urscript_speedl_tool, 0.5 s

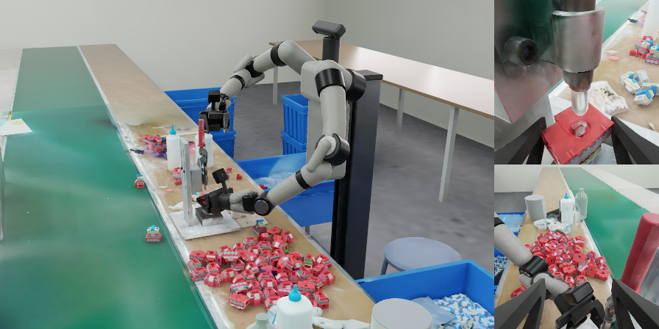R -102 523 1770, 17 18 -97, -98 -1 -18, 55. L -146 755 1728, -75 16 65, 66 1 76, 55. Camera 853, 0 34 94, 100 0 0

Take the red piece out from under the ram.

speedl(in_tool([0.000, 0.000, 0.000, 0.00, 0.01, -0.03]), a=5) # right
rq_move(99) # right
speedl(in_tool([0.008, 0.027, -0.048, -0.01, 0.01, -0.01]), a=5) # left
rq_move(218) # left
